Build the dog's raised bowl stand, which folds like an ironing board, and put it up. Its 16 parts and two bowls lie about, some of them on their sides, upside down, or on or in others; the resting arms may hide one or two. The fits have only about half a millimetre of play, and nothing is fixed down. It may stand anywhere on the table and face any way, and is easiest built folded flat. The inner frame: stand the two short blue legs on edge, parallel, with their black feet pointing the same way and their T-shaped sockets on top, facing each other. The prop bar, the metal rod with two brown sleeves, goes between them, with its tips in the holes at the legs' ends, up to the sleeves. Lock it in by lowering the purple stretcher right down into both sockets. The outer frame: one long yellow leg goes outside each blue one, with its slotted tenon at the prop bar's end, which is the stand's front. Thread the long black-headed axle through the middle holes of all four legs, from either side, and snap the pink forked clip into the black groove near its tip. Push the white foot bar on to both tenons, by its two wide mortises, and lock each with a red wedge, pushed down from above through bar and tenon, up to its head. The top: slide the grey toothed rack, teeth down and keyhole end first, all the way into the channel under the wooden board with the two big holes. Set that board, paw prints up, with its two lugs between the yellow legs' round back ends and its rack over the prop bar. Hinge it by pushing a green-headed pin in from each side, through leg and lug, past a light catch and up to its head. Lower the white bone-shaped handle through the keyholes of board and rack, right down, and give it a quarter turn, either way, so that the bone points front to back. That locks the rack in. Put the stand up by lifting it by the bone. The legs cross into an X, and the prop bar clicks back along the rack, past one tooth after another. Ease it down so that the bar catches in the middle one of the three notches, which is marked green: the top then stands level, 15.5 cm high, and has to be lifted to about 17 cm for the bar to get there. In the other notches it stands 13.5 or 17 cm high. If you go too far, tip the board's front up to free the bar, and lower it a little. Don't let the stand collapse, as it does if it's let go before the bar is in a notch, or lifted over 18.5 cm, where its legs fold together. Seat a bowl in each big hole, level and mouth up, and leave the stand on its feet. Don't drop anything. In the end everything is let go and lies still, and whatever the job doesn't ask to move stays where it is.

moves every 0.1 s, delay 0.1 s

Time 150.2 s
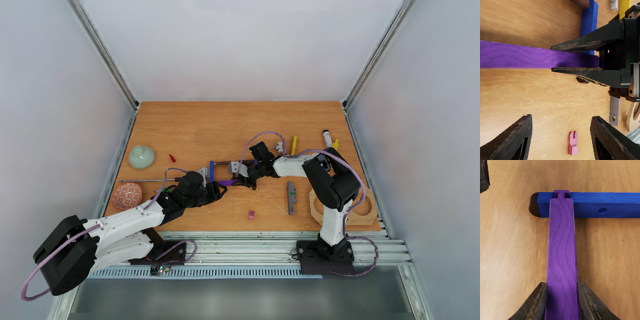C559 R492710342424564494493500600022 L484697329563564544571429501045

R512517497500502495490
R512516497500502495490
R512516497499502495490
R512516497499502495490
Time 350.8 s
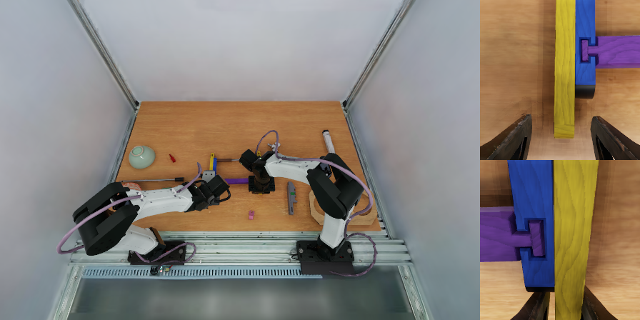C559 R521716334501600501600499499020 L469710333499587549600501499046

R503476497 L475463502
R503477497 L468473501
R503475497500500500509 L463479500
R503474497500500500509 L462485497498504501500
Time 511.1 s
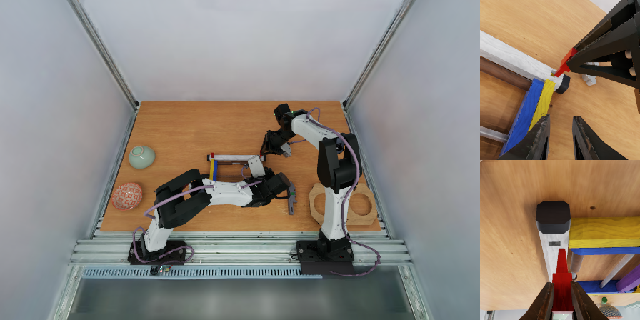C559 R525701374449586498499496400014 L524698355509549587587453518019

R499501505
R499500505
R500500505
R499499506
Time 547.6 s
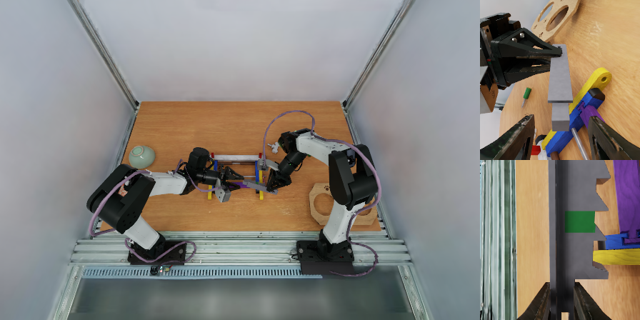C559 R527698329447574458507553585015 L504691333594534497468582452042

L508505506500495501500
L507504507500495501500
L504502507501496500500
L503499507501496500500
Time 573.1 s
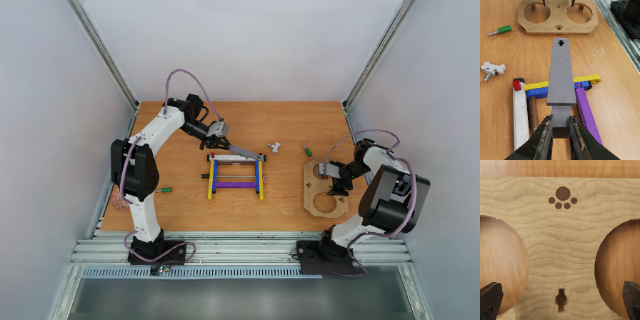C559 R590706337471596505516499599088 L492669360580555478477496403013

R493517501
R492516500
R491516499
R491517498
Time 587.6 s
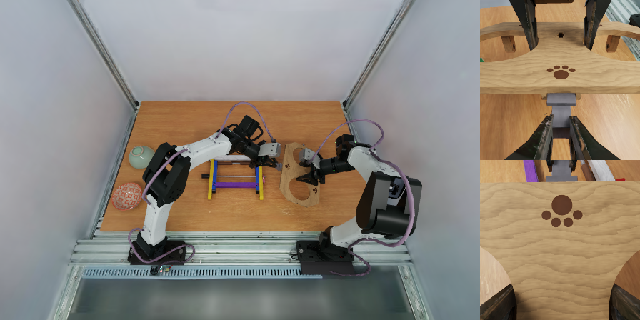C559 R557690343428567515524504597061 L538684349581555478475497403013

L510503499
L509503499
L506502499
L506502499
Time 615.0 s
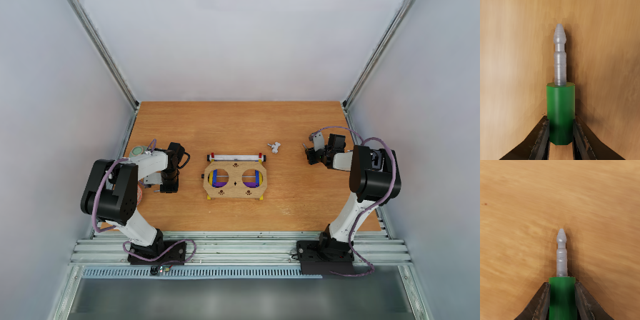C559 R581716386478571567595500532017 L425716337474597497489500599017

R499490498 L500489500
R499478498 L500477500
R493472487500495500490 L505472497499504499490
R488467477500491500490 L510467496500508498490
R482469468501484500490 L510472498499515496490
R477482458500477500490 L509480497497520495490
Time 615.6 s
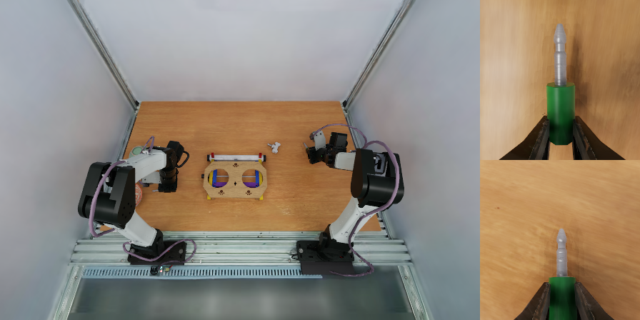C559 R580708384476570568594499535017 L425711335474597496493502600017

R474498449497472500490 L509487499495525494490
R473506446496469500490 L509490501495527493490
R473505445497468500490 L510491502496529493490
R474501446499468501490 L509490502496530493490
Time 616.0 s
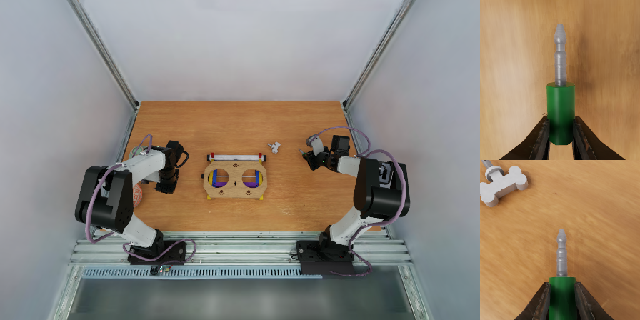C559 R573709372461572557582499557017 L426711334477597495517509598017

R473499446500468501490 L508491502497530492490
R473499446500468502490 L508491501497530492490
R472500444500467502490 L508492501497529492490
R471500443499467503490 L508493500497530492490
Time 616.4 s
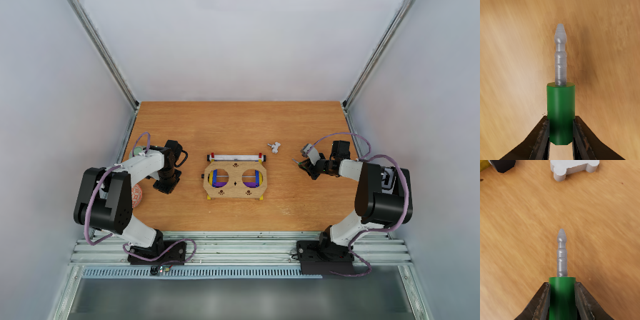C559 R566710360447572545563498578017 L427710335482598496543512590017

R471500441499467503490 L508494499497530492490
R470499441498467504490 L507494499498530492490
R469498440498468504490 L507495499499530492490
R467498439498467505490 L507495499499530492490
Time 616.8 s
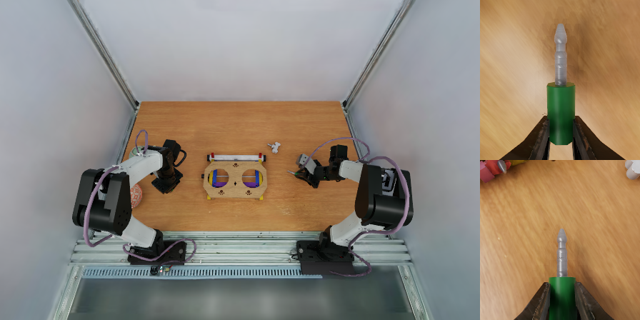C559 R561711350439573531543497590017 L428710334486599495563513576017

R465499439497468505490 L508496500499530492490
R465499441497468505490 L508496501500530492490
R460502449497476506490 L508496501501527493490
R456505457497484506490 L508496501502525493490
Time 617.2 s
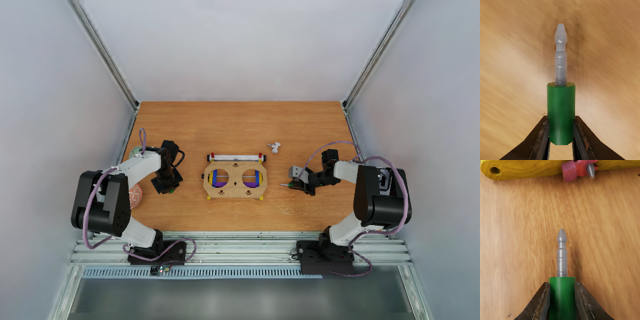C559 R552713338434574512514497599017 L429710333490599494582512556017

R456507464496491506490 L508495503502522493490
R469500479498496506490 L508495503502524493490
R484494492500501505490 L508495503502526492490
R495494496499503504490 L508496503503528492490
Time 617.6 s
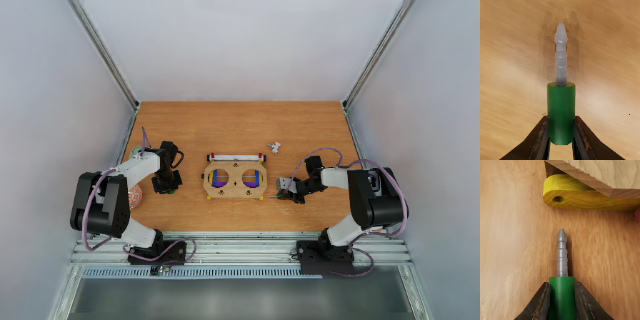C559 R540716329432573501500498600017 L430710333493600494594509533017

R497494493498502504490 L508496503503529492490
R498495492497501504490 L509495503504529491490
R499495490496501504490 L509495504504530491490
R498495490496501503490 L510495503504530491490
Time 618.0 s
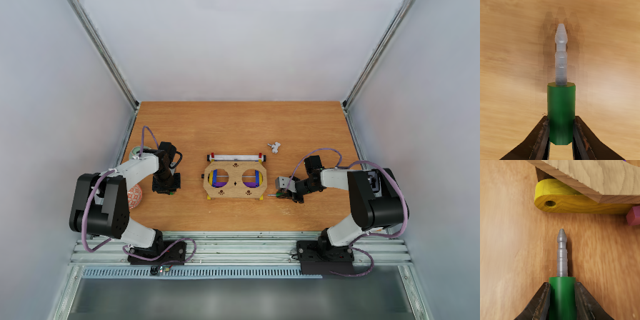C559 R540716329431572503502497600017 L430711332497600494600504508017

R498495492497500503490 L510495503504530491490
R499497494497500502490 L510496503505530491490
R500500495497500501490 L510496503505530491490
R501501497 L510496503506530491490
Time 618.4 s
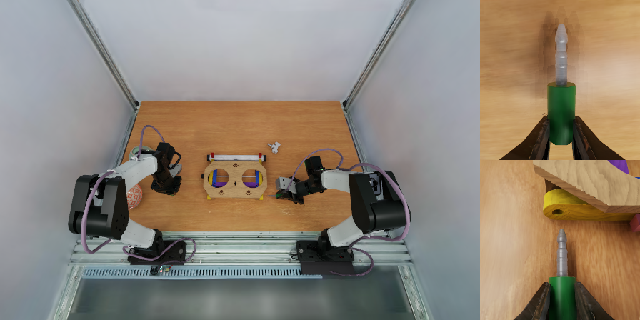C559 R539714328429571502502499600018 L431711331500600493598498481017

R501501498 L511495504506531491490
R501502499 L511495504506531491490
L511495505506530491490
L511495504507530490490
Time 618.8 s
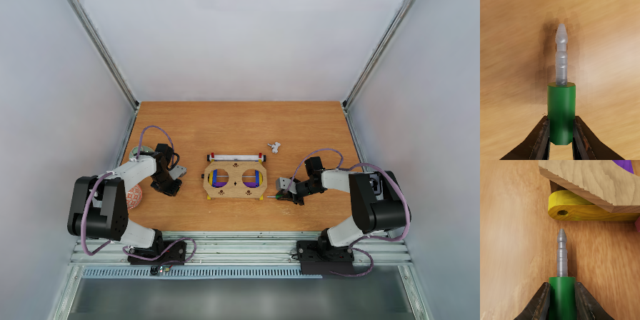C559 R539714327429570501502500600018 L432712331504600494590494457017

L511495504507530490490
L511495503507530490490
L511494504508530490490
L511495503508530490490
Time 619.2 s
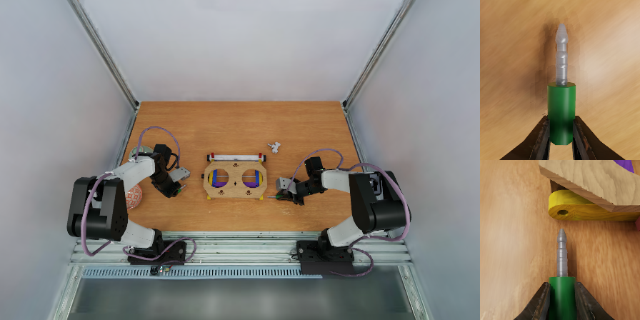C559 R539714327429570501502501600018 L433712331508600494573490432017

L512495503508530490490
L512495504509531490490
L513494504509531490490
L512494504509530490490
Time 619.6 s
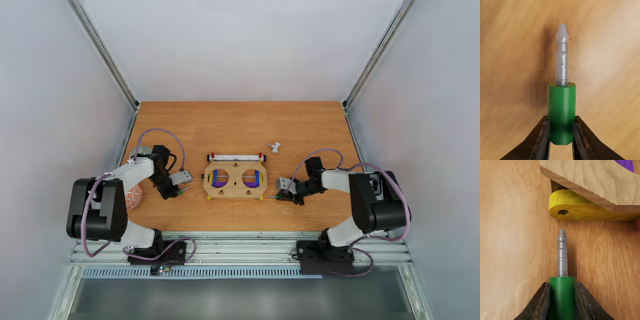C559 R539714327429570501502501600018 L434713330512599495551489415017

L512494504509530490490
L512494504510530490490
L513495503510530490490
L513495502510530490490
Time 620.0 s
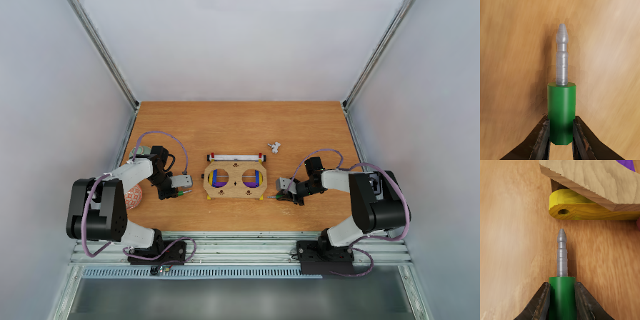C559 R539714327429571501502501600018 L435713330515599495529491405017

L513494503510530490490
L520497503509522491490
L525499503507515492490
L529500502506509492490
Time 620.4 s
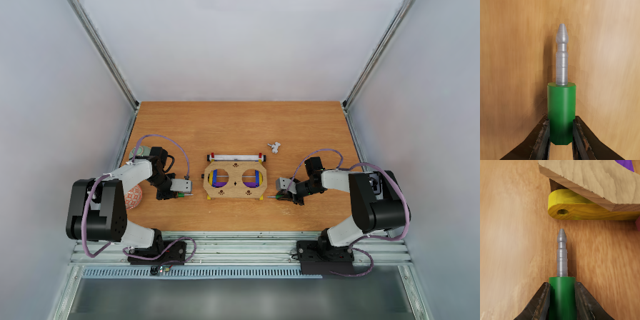C559 R539714327429570501502500600018 L436714330518598496504495400017

L528499503505506493490
L525499503504503493490
L522498504504501494490
L521498503503499494490
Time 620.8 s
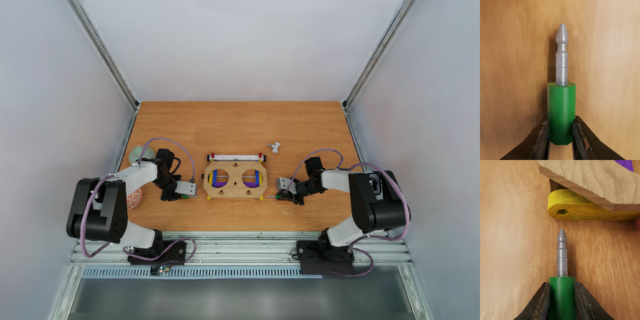C559 R539714327429570501502500600018 L441715329519598497497497400017

L521499502502499494490
L520499502502499494490
L519499501501499494490
L516498501501498494490
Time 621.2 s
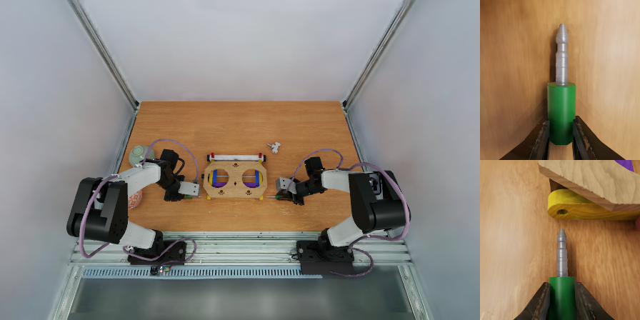C559 R539714327429570501502500600018 L444716330520598498496499400017

L514497501500498494490
L512497500500498494490
L512497500500499494490
L512497500500499494490
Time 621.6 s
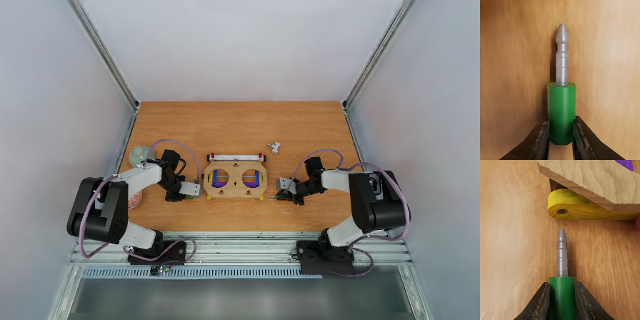C559 R539714327429571501502500600018 L444716329520598498497499400017

L512497500500499494490
L510498500500499495490
L507498500500499496490
L504498500
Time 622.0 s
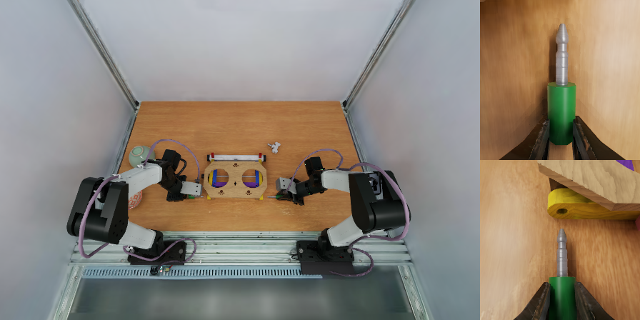C559 R539714327429571501502500600018 L447716329524597498498499400017

L502499500
hold
hold
hold
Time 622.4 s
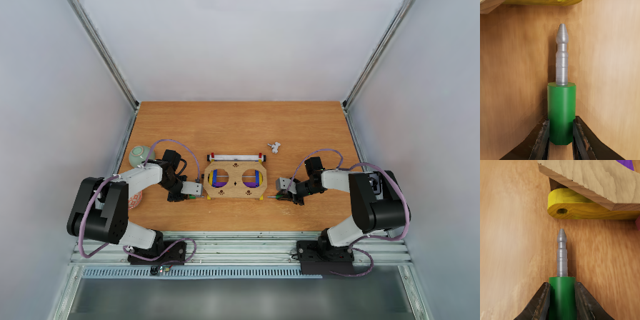C559 R539715327429571501502500600018 L448716329525597498498498400017

hold
R497500501 L501499501
R494500501 L504499501501500502490
R491501501 L506499501
R490501501500501499490 L506499502502499503490
R490501500 L503499503502498503490
R493500500 L499499504502498503490
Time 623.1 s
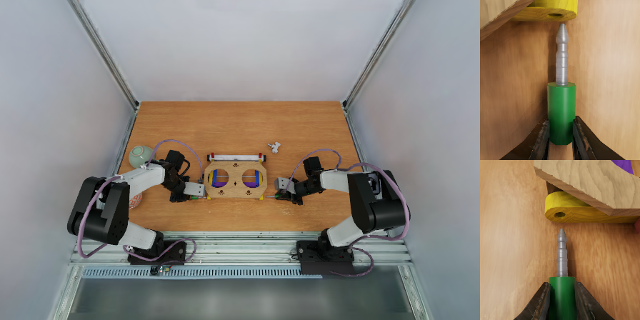C559 R538715327430571501503501600018 L451715328525597497497498400017

R495499502 L496500504502498503490
R497499502 L495500504502499503490
R497498500 L495500504502499503490
R497498500 L495500503501499503490
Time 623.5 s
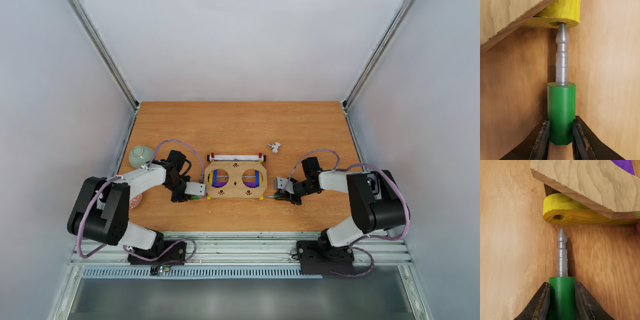C559 R538715328430571502504501600018 L451715329525597498498499400017

R496498500 L496500503
R497498500 L497499502
R498498500 L498499502
L499499502
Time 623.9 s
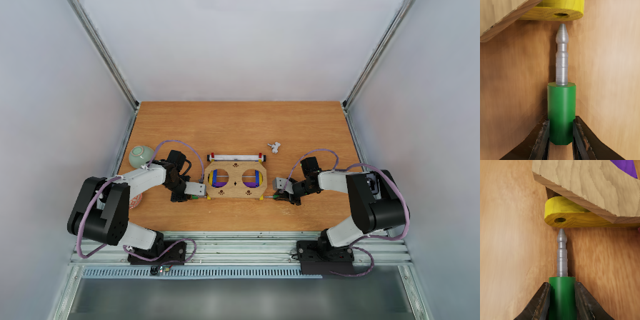C559 R537715327430572502503501600018 L450716329523597499498499400017

hold
R500498501
R500498501 L501499501
L501499502
L501499502
L501499502
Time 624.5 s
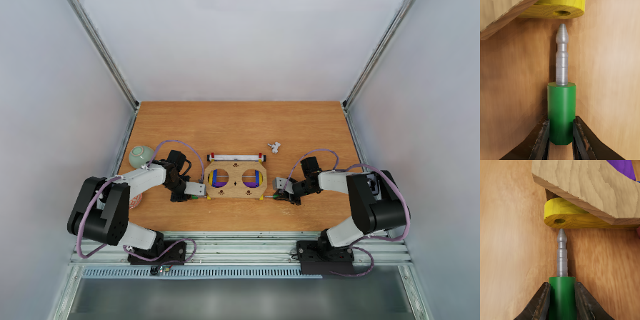C559 R537715328430571502504501600018 L450716329522597499498499400017

L501499502
L501499502
L501499502
L501499501
hold
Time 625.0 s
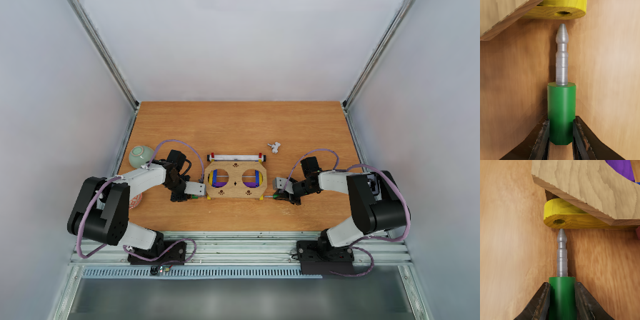C559 R537715328430571502504500600018 L450716330522597499498500400017

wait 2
R499500500
R498501500
R497500500 L502500500
R496500500 L502500500
R496500500 L503500500
R496501501 L504500500
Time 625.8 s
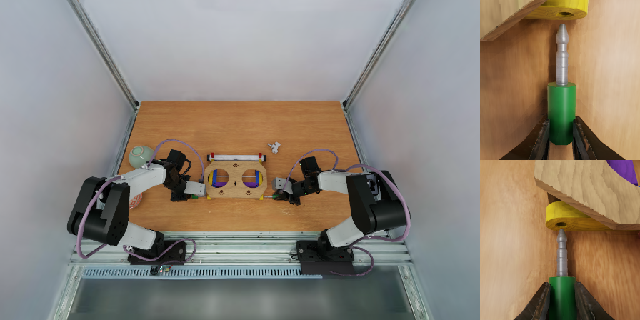C559 R536715327430571502502500600018 L450715330522597499498500400017

R496501501 L505500500
R496501501 L505500500
R497501500 L505500499
R497500500 L504500499
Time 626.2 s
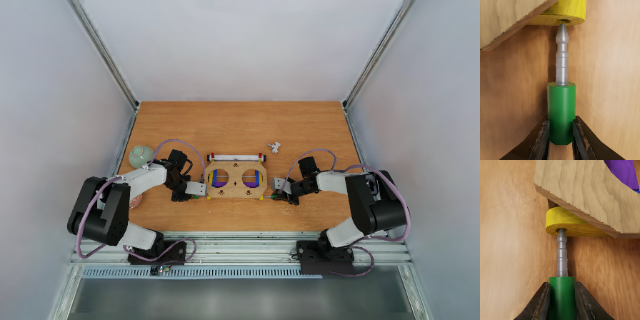C559 R535715327430571502502500600018 L451715329523597499498500400017

R496500500 L505501499
R494500501 L506501500
R493500501 L507501500
R493500502 L508501501
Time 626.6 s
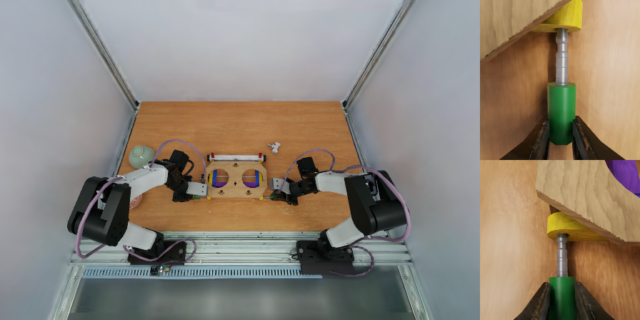C559 R533715327430572502502500600018 L452715329523597499498499400017

R495500501 L506501501
R497500501 L503501501
L501502500
hold
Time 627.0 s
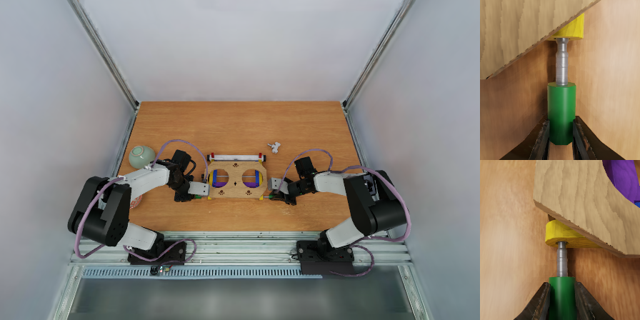C559 R532715327430572502503500600018 L454715329523597499498500400017

L501502500
hold
hold
hold
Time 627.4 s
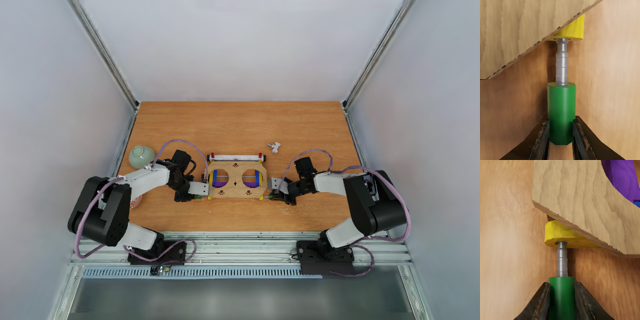C559 R532715327430572502503501600018 L454715329523597499499500400017

hold
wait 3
R498500501 L502501500
R495500501 L504501500
R493500501 L506501500
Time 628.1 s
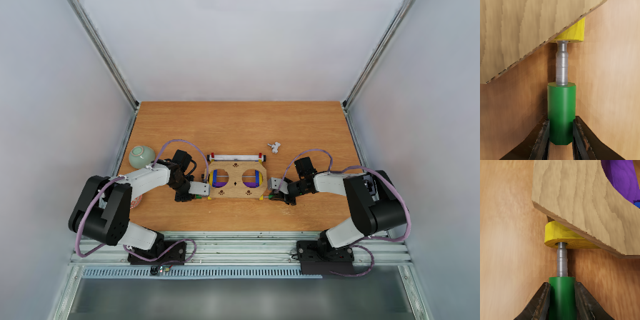C559 R532715327430572502503500600018 L454715329523597499498499400017

R493500501 L507501500
R493500501 L507501500
R493500500 L507501500
R492500501 L507501500
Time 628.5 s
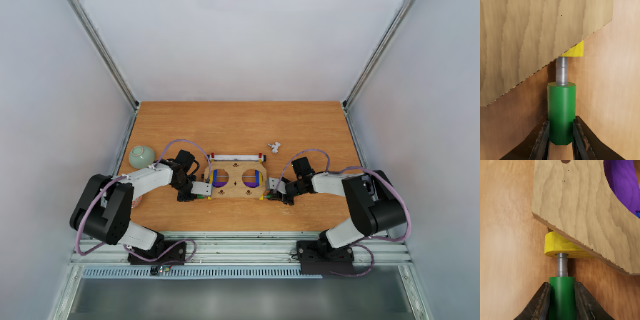C559 R530715327430572502503500600018 L457715329523597499498499400017

R492500501 L506501500
R492500501 L506501500
R492500501 L506500500
R492500501 L507501500
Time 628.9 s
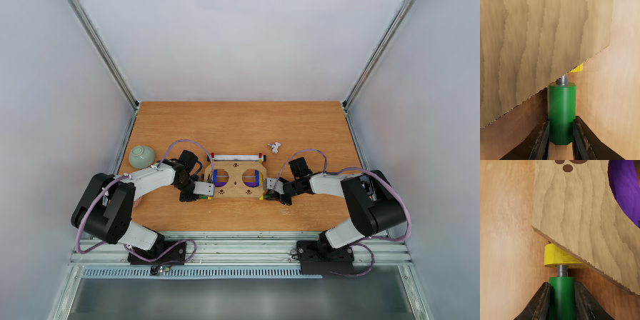C559 R527715327431572502503500600018 L459715329523597499498499400017

R491500501 L508501500
R491500501 L508501500
R490500501 L507501500
R496500502 L502500500
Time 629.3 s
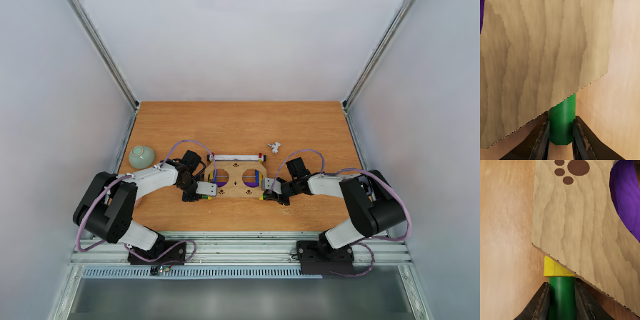C559 R526715327431573503504500600018 L461715329522598499499499400017

R499500502 L498501501
R501500502 L497501501
R500500502 L497501501
L498501500
L498501500
L498501500
L498501500
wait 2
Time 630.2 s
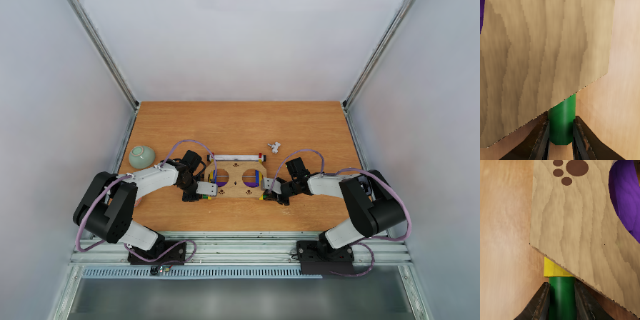C559 R526715327431572503504500600018 L461715329522598499499499400017

hold
hold
hold
hold
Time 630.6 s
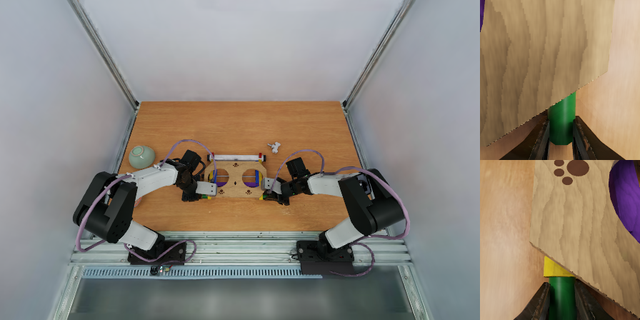C559 R526715327430572502503500600018 L460715329522598499498499400017

hold
R500499501500500500521 L500501499500500500521
R500499501500500500521 L500501499500500500521
R500499501500500500520 L500500499500500500519
R500498502 L500500498
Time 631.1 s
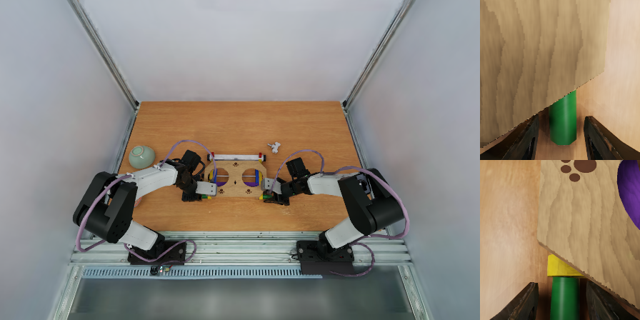C559 R526715327430572501503501600037 L460716329523597499498500400037

R500498502
R500498502
R500498502
R507490502 L500488498
R514483502 L500477498
R522476502 L501462498
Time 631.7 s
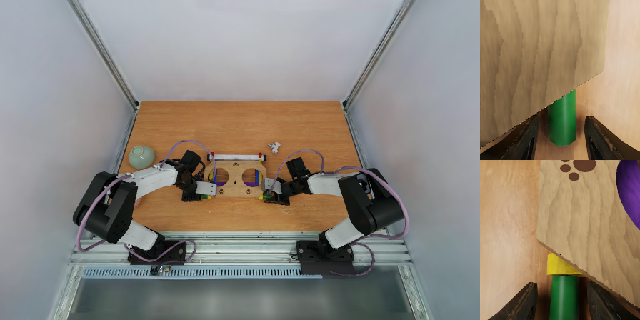C559 R527714328430572502504500600038 L460715329522597499498499400037

R526472497 L503448500
R522477506497500496500 L507444502506501501500
R517483515495502493500 L509448498510501503500
R511490519494502491500 L508458494510501505500
